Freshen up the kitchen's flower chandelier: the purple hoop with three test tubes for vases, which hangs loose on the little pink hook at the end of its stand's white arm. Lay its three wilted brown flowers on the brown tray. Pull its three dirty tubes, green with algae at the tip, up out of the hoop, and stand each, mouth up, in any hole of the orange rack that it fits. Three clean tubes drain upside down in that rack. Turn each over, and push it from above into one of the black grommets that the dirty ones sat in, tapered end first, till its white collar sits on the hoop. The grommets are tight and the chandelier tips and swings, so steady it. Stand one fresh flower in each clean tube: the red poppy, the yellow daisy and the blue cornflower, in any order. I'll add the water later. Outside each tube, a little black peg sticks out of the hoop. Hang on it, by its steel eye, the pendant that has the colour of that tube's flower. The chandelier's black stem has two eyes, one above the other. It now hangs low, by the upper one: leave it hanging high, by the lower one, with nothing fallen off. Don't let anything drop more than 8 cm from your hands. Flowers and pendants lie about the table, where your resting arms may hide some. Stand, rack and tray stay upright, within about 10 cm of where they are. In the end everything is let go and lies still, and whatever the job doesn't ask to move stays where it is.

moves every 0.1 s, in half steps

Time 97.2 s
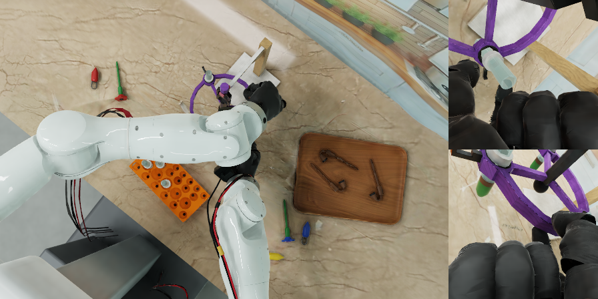C585 R508796289486501599493400500012e512750163 L520787305480598506561507579030e422730273

L490496509
L490496509
L488498510
L488498508
L493500504
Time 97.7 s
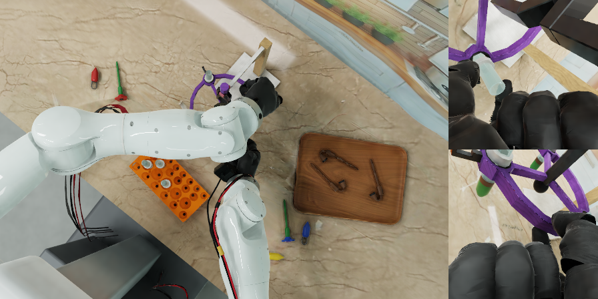C585 R508796289486501599493400500012e512750163 L518786307480598506561507579030e420730275

hold
hold
hold
L499500498502500501500
L501500498507500502500
L503500495509502502500
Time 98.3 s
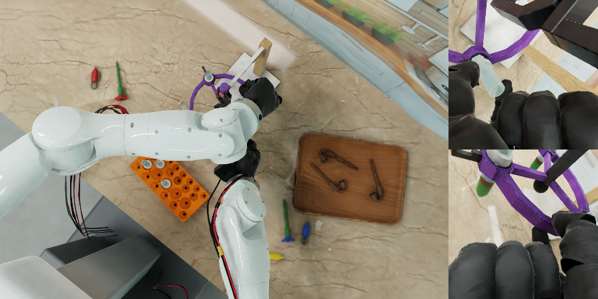C585 R508796289486501599493400500012e512750163 L518787307479597509561506579030e420730275

L503498495509502502500
hold
hold
hold
hold
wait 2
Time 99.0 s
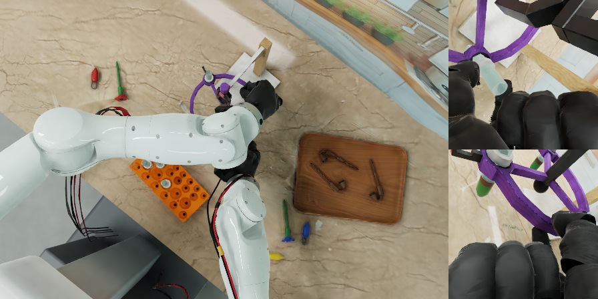C585 R508796289486501599493400500012e512750163 L518787306479597512561504579030e420730275

L502498499500500500468
L502500499500500500468
L500500500500500500490
L500500500500500500490
L500500500500500500490
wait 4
L498506501
L498512499
L499518498
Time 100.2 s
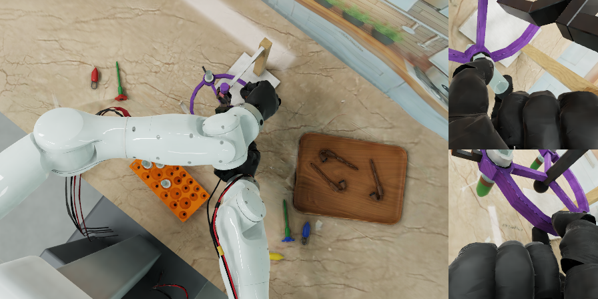C585 R508796289486501599493400500012e512750163 L518787306479597512561503579012e420730275

L499516498
L498516499
L498518499501500502490
L498522499
L500500500
